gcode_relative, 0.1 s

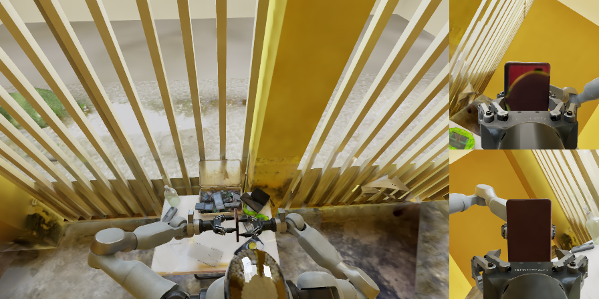R 329 -16 263, 2 100 1, 88 -1 -48, 97. L 343 -10 282, -3 -100 0, -87 3 49, 80. Camera -52 56 1333, 65 -4 -76, -9 -100 -3

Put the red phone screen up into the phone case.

T1 G91 G1 X0.3 Y-0.1 Z0.0 A0.0 B0.0 C0.0 S56.0
T2 G91 G1 X-0.1 Y-0.2 Z1.1 A0.0 B0.0 C0.0 S39.5
